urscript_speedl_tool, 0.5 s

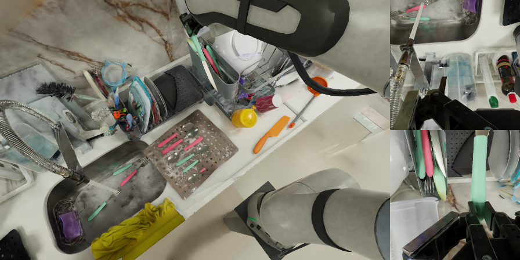R -7 379 529, -33 89 33, -81 -8 -59, 17. L -450 420 -57, -29 88 38, -83 -3 -56, 87. Camera 1014, 0 90 44, 100 0 0

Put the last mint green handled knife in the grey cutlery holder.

speedl(in_tool([-0.054, -0.097, -0.004, 0.02, -0.13, -0.06]), a=5) # right
rq_move(255) # right
speedl(in_tool([0.000, 0.000, 0.000, 0.00, 0.00, 0.00]), a=5) # left
rq_move(1) # left
